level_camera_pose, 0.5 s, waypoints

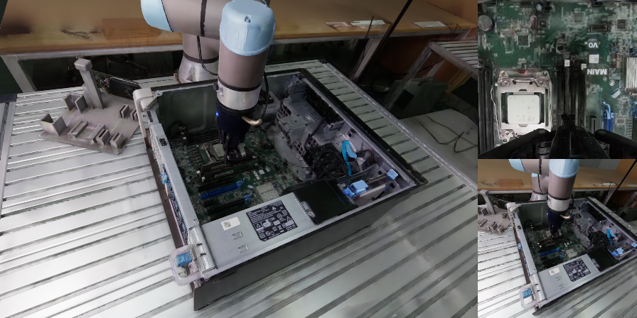R 36 437 375, 2 100 1, 43 0 -90, 1. Camera 499, 10 75 65, 99 -14 0
R509609344502600501543500410001

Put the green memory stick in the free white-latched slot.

R509611344504600501543500410000
